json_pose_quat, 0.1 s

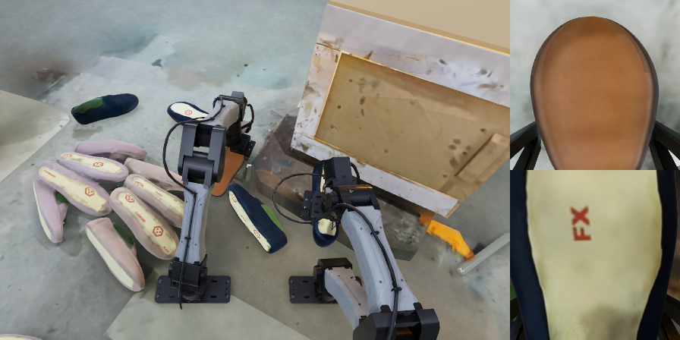R 186 -182 118, 37 -6 -93, -18 -98 -1, 97. L 458 86 12, 5 -2 -100, -33 -94 0, 90. Camera -181 27 849, 56 -1 -83, 0 -100 2
{"right": {"position": [0.186, -0.182, 0.118], "rotation": [0.014, 0.977, -0.090, 0.192], "gripper": 0.097}, "left": {"position": [0.458, 0.086, 0.012], "rotation": [0.003, 0.986, -0.166, 0.028], "gripper": 0.090}}

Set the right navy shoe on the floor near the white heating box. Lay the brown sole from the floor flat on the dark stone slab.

{"right": {"rotation": [0.014, 0.977, -0.090, 0.191], "gripper": 0.098}, "left": {"position": [0.458, 0.087, 0.009], "rotation": [0.004, 0.986, -0.165, 0.024]}}
